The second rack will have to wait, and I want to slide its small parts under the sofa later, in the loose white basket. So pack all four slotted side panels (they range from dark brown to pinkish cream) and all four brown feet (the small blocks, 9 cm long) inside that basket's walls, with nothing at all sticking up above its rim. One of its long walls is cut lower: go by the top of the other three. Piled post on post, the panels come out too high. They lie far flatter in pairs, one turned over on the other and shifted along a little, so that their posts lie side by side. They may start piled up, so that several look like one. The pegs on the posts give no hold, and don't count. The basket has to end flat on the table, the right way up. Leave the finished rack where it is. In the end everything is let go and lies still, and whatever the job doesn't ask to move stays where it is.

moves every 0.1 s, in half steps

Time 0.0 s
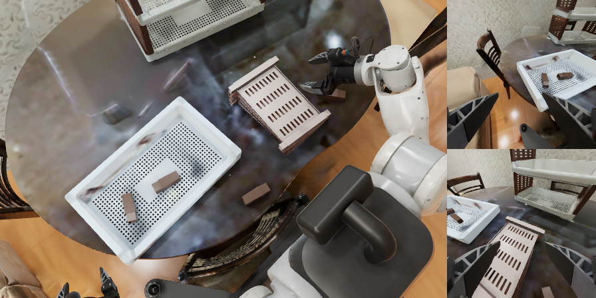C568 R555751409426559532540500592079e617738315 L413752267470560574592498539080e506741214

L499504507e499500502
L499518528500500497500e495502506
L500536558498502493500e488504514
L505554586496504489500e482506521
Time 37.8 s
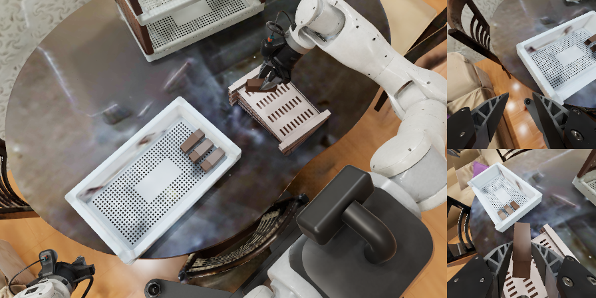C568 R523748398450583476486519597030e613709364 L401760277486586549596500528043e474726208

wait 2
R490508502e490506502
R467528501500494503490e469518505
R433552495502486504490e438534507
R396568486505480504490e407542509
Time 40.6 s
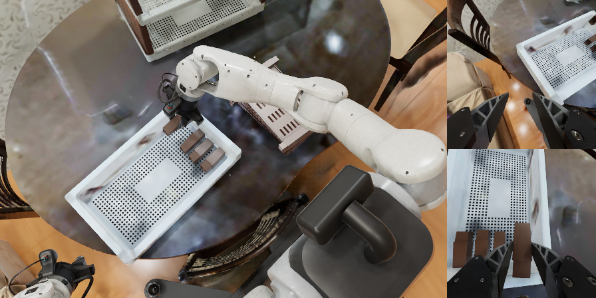C568 R460776381467593484429487569030e554712362 L401760277486586549596500528043e474726208

R504532498
R504532498e496498499
R503532497e496498499
R506528502
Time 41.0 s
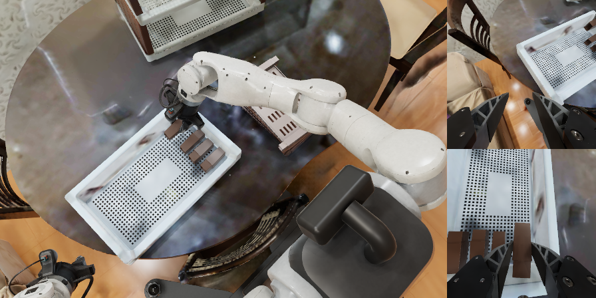C568 R460782381467593483428487569030e553712362 L401760277486586549596500528043e474726208

R503526503
R504530498
R505532497
R507532498
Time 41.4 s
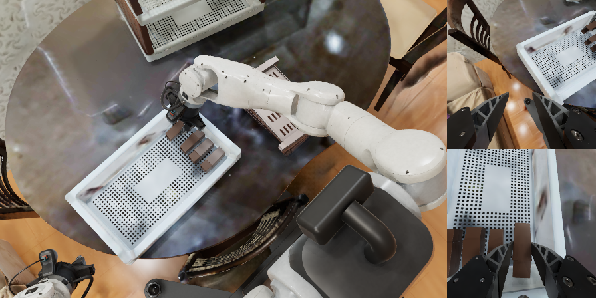C568 R461787382467593484429487569030e553713361 L401760277486586549596500528043e474726208

R506532500
R506530500
R504528498
R504520498
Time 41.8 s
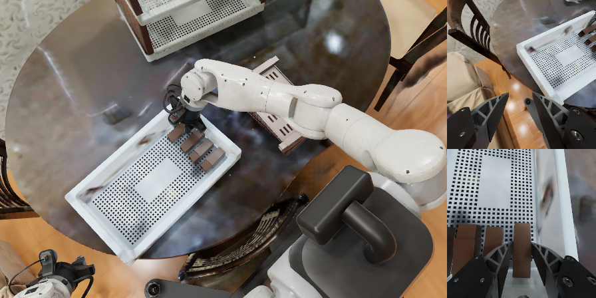C568 R461792382467593484429487569030e552714359 L401760277486586549596500528043e474726208

R504516498
R504514501
R506512500500500497514
R504506498500500497507
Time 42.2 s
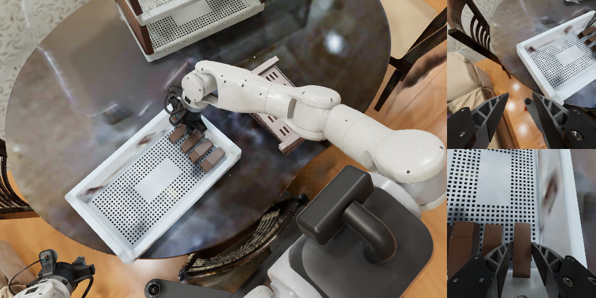C568 R462794382468593483429488569034e551714359 L401760277486586549596500528043e474726208

R501502498500500500505
hold
R503490500
R504480501
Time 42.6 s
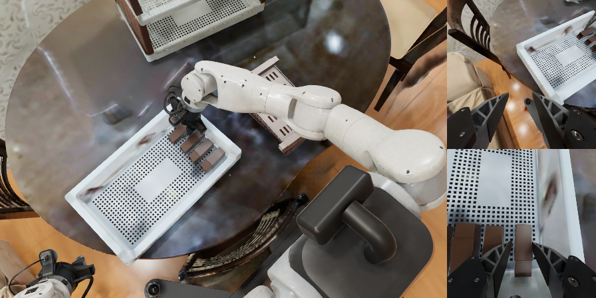C568 R462793382468593484429487569036e551714359 L401760277486586549596500528043e474726208

R502472501
R503472503
R500476503500500500505
R503482503500500500505
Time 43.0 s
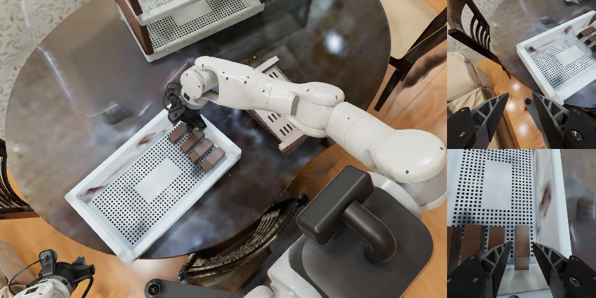C568 R462788382468593483429488569039e553714361 L401760277486586549596500528043e474726208

R502482501
R502484501
R502490501
R502496501
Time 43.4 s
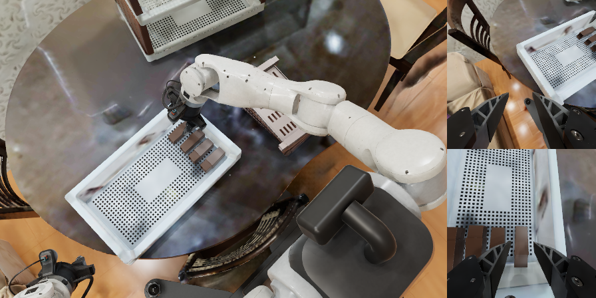C568 R462786382468593484429487569041e554713361 L401760277486586549596500528043e474726208

hold
hold
R500494503e500496503
R495484506504498501500e499490507
R487470512510496504500e499482513
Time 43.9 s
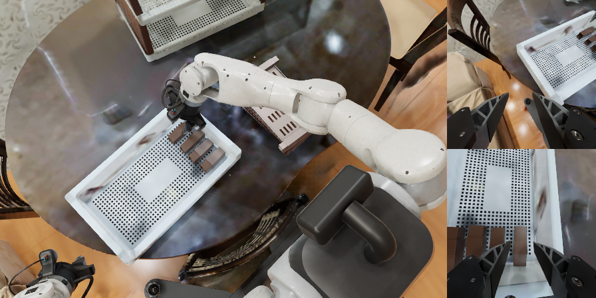C568 R461784382467593485428486568041e554712362 L401760277486586549596500528043e474726208

R477456514514494505500e501474517
R473442519518492507500e502464523
R473432519522488508500e505456528
R477430520525488508500e509448532
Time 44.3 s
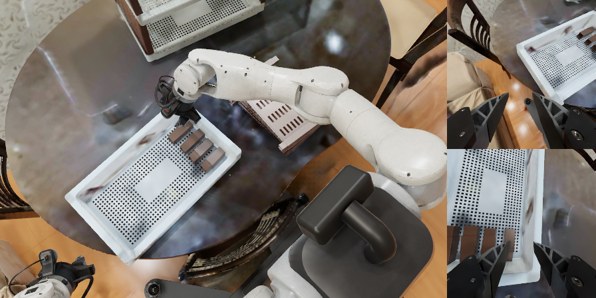C568 R456774384464593494425475561041e554705367 L401760277486586549596500528043e474726208

R486430517524488505500e511440533
R495434514526488504500e515434534
R508440515526488501500e521428534
R527452515524490497500e526424531
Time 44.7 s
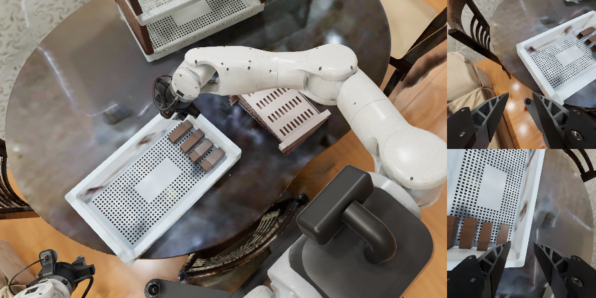C568 R456764385463593504421466550041e557694372 L401760277486586549596500528043e474726208

R542462518522492496500e532422530
R561476521519496493500e539420526
R583488527518500489500e544420522
R600496531516504488500e549420516
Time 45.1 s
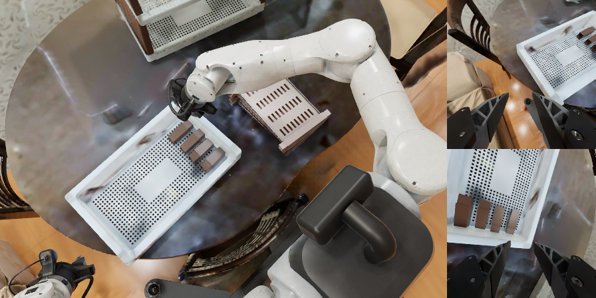C568 R471762387470594516416466543041e565678377 L401760277486586549596500528043e474726208

R616502532513508485500e553422512
R631506532509512484500e557428507
R641508527504516483500e561432503
R650510519502520483500e562438499
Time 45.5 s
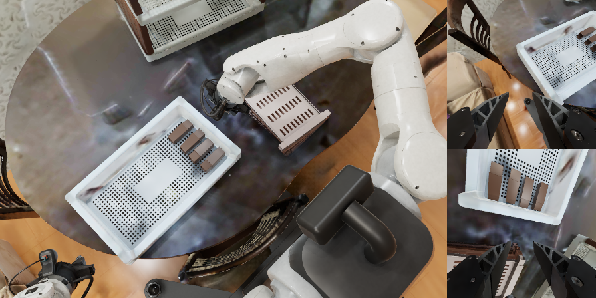C568 R498766391485596522417475550041e575664379 L401760277486586549596500528043e474726208

R651510509500522484500e563444494
R647510498498524485500e563452491
R641508487496526486500e560460489
R632506477495526488500e559466487
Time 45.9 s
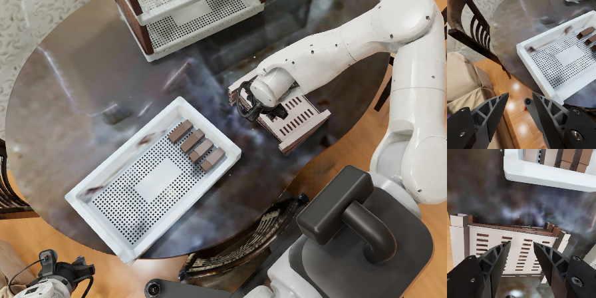C568 R529770390500598521425487564041e587655377 L401760277486586549596500528043e474726208

R621506468492524488500e554472486
R605504462492522491500e549478487
R589504458494520492500e545484488
R572502460492516493500e538490490
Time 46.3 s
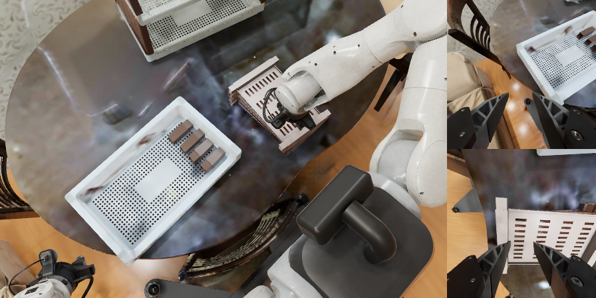C568 R550772382511598514435496575041e596651375 L401760277486586549596500528043e474726208

R556502464494514495500e529492491
R539500473495510496500e522496493
R521500482496506499500e514498496
R509500492e507498498
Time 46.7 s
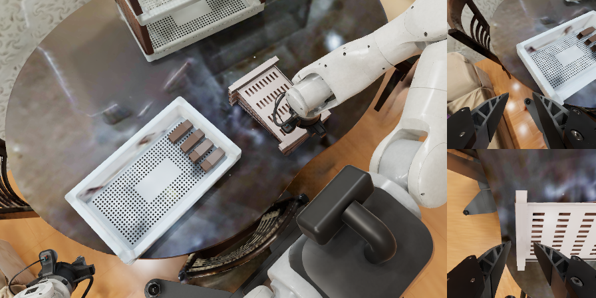C568 R557772377514598511439500580041e600650374 L401760277486586549596500528043e474726208

hold
hold
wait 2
R503510497
R504518495
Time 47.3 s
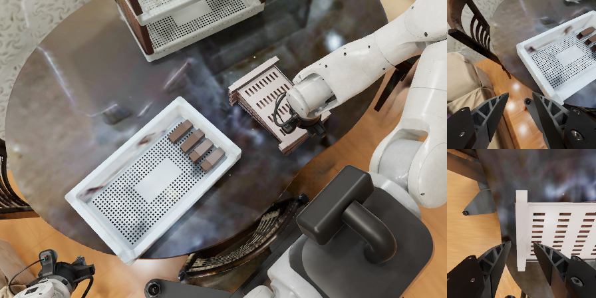C568 R557772377514599511440500580041e600650374 L401760277486586549596500528043e474726208

R505522494
R507522495e479504506
R507524498e476500506
R509522502
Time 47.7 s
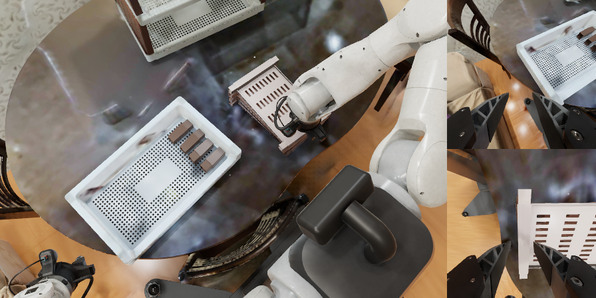C568 R558777376513599510440500580041e597652375 L401760277486586549596500528043e474726208

R507522501
R504524501
R504520501
R504514501e478498504
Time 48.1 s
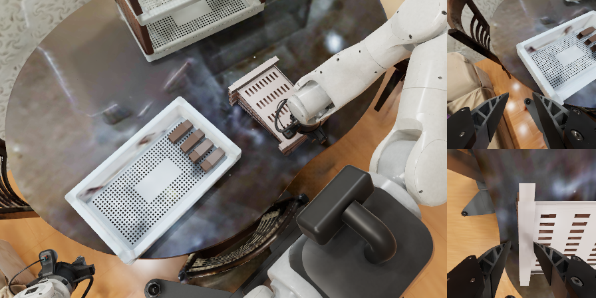C568 R559781376513599510440500580041e595654376 L401760277486586549596500528043e474726208

R502508501501498498460e477492502
R502502504501498498460
R503500500501500498473
R501500498500500500478
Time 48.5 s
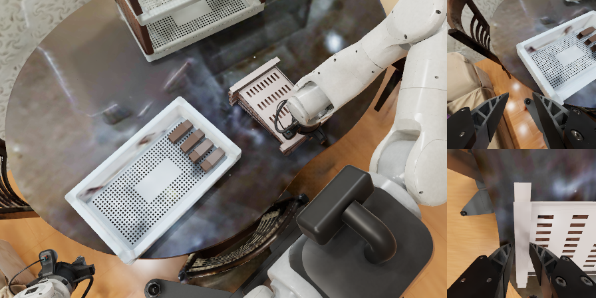C568 R559781376514598511440500580022e593653376 L401760277486586549596500528043e474726208

R501492498500500500478
R500484500500500500478e490478494
R497478503e489472491
R495474509
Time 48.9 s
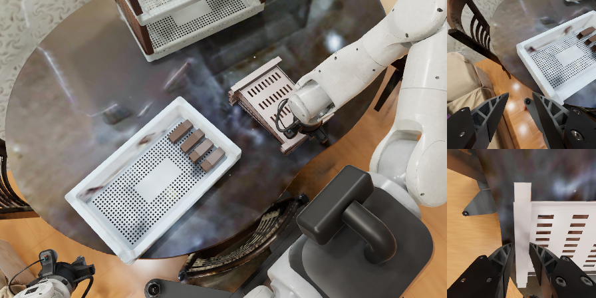C568 R560779376514599510440500580022e593650375 L401760277486586549596500528043e474726208

R496474505
R497474503
R496474505
R496476505
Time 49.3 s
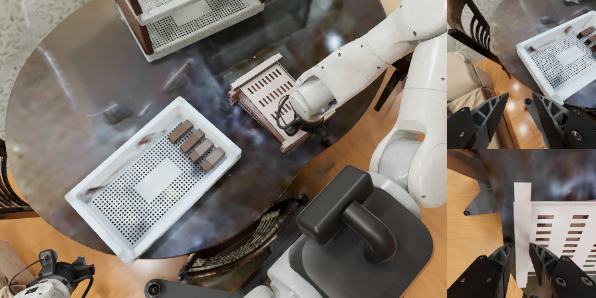C568 R560774376514599510440500580022e594646373 L401760277486586549596500528043e474726208

R496484505
R497492503e490488496
Re489492498
R499498504
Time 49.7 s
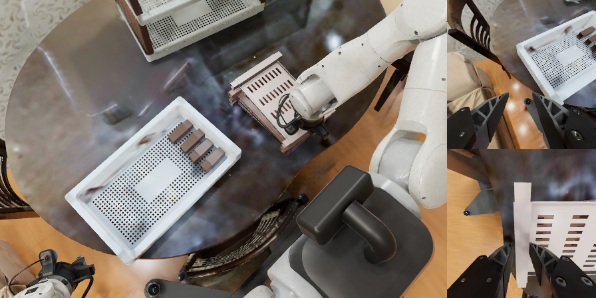C568 R559773376514599510440500580022e593644372 L401760277486586549596500528043e474726208

hold
hold
R491500508502496501490e492498501
R466500524503486503490e479498503
R433500543505474507490e459500504
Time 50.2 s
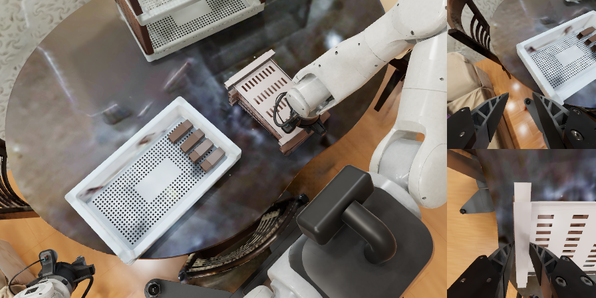C568 R554773379511599512434498575022e590644373 L401760277486586549596500528043e474726208

R402500552505460510490e442502505
R373502551505446510490e424508505
R345502538505436510490e408516505
R327506516503426505490e397526500
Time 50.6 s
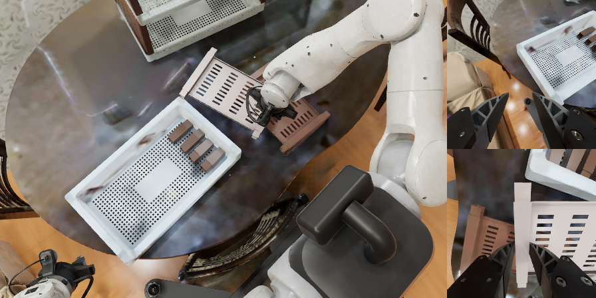C568 R526772389496598517410489543022e575646373 L401760277486586549596500528043e474726208

R316510486502418501490e388538495
R314516457501416498490e383548488
R321520432501416496490e385558480
R334522414502418491490e392566472
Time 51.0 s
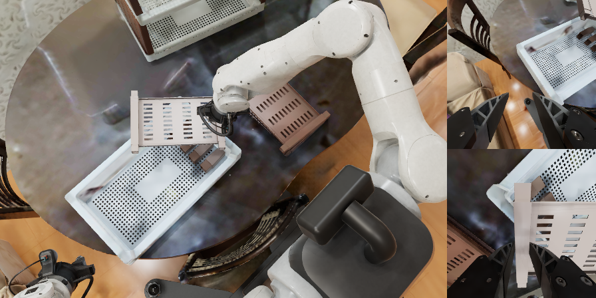C568 R488773381487598514402490484022e554655371 L401760277486586549596500528043e474726208

R350522401504422490490e400572466
R370522397504430493490e411572459
R391520403504442493490e423568457
R412516413507452492490e436562458
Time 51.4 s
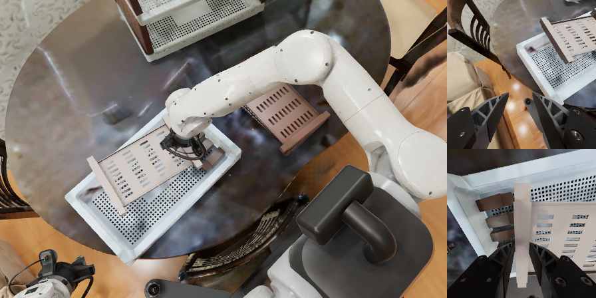C568 R463775364487598512420496441022e538668364 L401760277486586549596500528043e474726208

R432514425505462494490e449554461
R453512441501474496490e465540470
R475508465500486497490e480524480
R490506484e491512492
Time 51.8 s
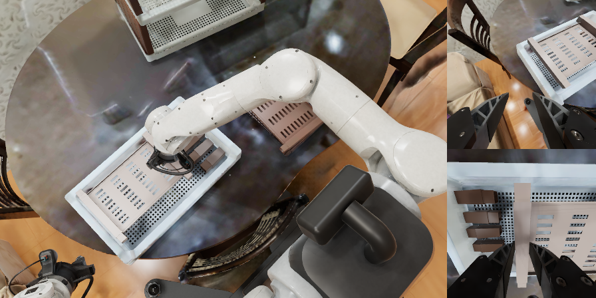C568 R455776354487598512430500428022e532674358 L401760277486586549596500528043e474726208

R500504494
hold
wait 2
R503510500
R503522503
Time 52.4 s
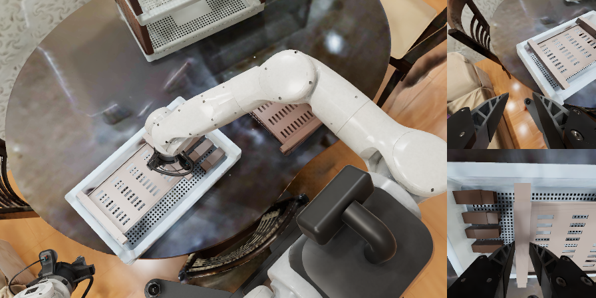C568 R455777354487598512431500428022e532676358 L401760277486586549596500528043e474726208

R505528504
R505530504
R505530504
R505530504
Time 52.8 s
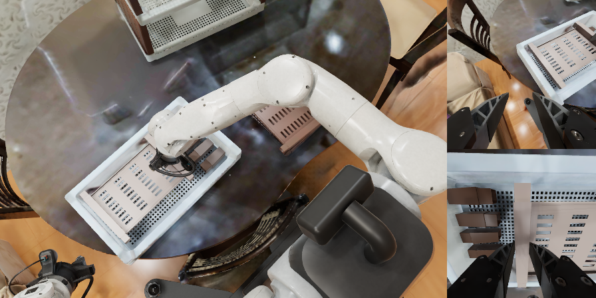C568 R455782356487598512431500428022e531678358 L401760277486586549596500528043e474726208

R504530501
R503530500
R501530498
R501530496
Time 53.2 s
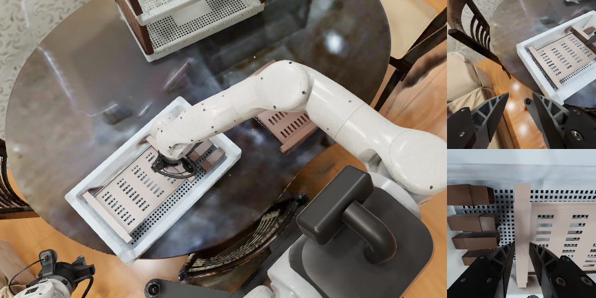C568 R456788356487598512430500428022e531682357 L401760277486586549596500528043e474726208

R500530494
R500530494
R500530497
R500530494
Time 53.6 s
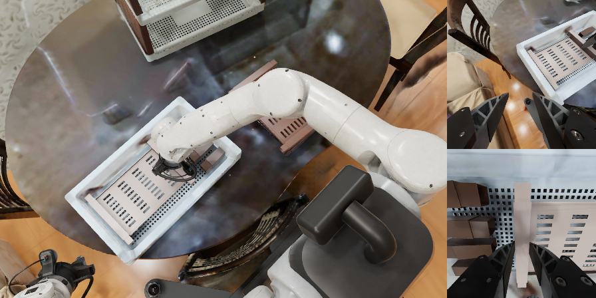C568 R456794356487598512430500428022e530686355 L401760277486586549596500528043e474726208

R500524494
R500518494
R500510497500502500514
R500506497500502500511
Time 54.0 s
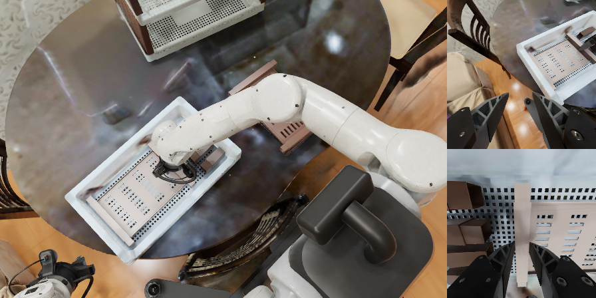C568 R455797355487598512430500429027e529688354 L401760277486586549596500528043e474726208

R500502497500500500509
hold
R501490498
R501480498
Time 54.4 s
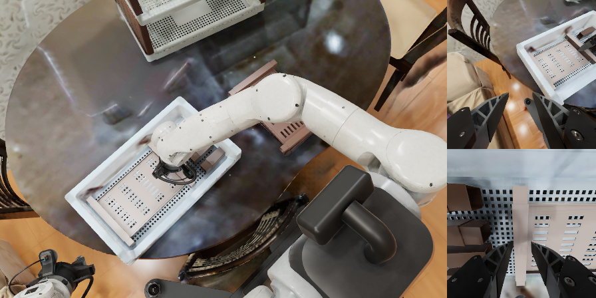C568 R455796355487599512430500428032e529688353 L401760277486586549596500528043e474726208

R500470503
R500468506
R500468506500500500511
R500470506500500500511
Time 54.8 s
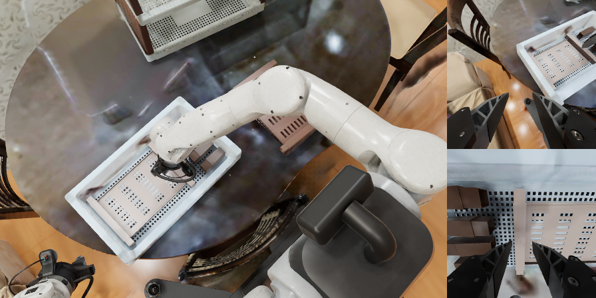C568 R455790354487599512430499428039e530684356 L401760277486586549596500528043e474726208

R500470506501502498507
R500470506
R499470504
R502470504
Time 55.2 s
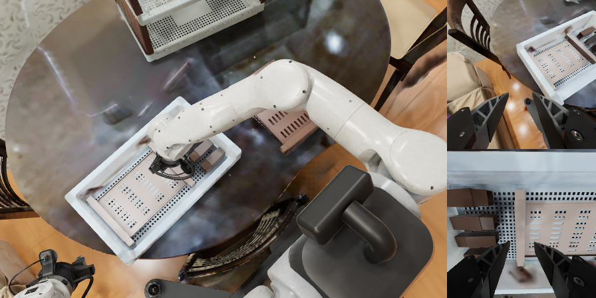C568 R455784354488599512430500429043e530680357 L401760277486586549596500528043e474726208

R502468504
R500468506
R500480506
R500492506
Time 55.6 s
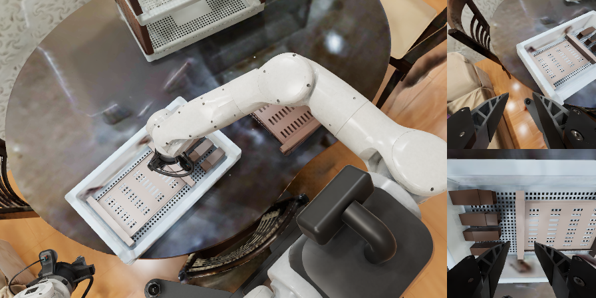C568 R455780355488599512430500429043e531677358 L401760277486586549596500528043e474726208

hold
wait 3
R502500507500500503500e505498504
R500500521e508496509
R500500543502498507500e514496515
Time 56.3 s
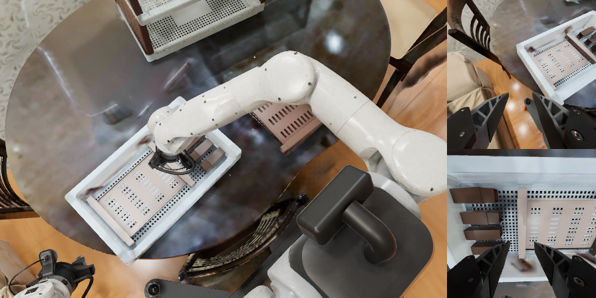C568 R455779357486598512430499428043e533676359 L401760277486586549596500528043e474726208

R500500567502500510500e521494521
R507498586502500513500e529492528
R511494603504500514500e536490532
R523494613502498513500e544488535
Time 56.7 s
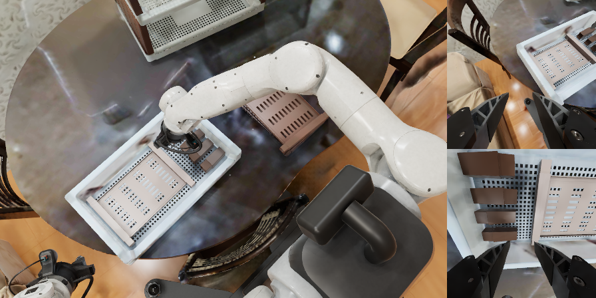C568 R456779374477596513432494427043e539675364 L401760277486586549596500528043e474726208

R535492621501498514500e549488538
R551490630502498513500e558486540
R567490627499496510500e564484540
R582490622496496510500e569486536
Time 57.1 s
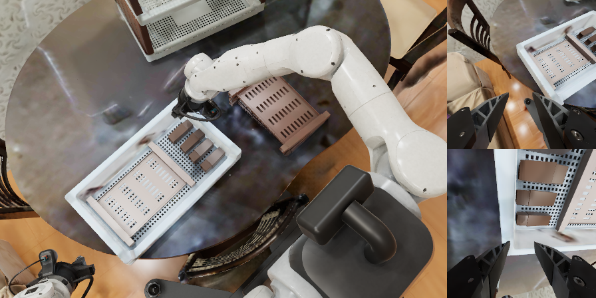C568 R466778397468594511437487424043e550672372 L401760277486586549596500528043e474726208

R600490619495498509500e573486535
R616492607492500503500e579486531
R628494593490500502500e580488527
R639494578486500504500e584488523
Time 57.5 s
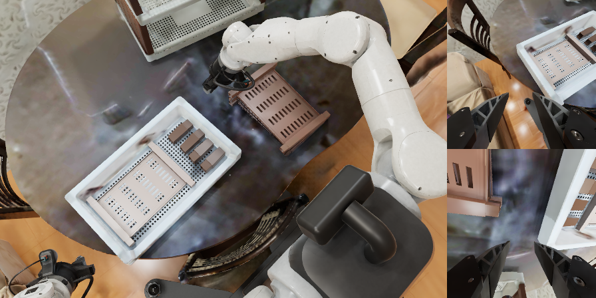C568 R488777415464593503440479423043e565670377 L401760277486586549596500528043e474726208

R650496562483502501500e585490518
R652496548482504500500e585492513
R651498528479506500500e581496507
R650500514476506500500e578498505
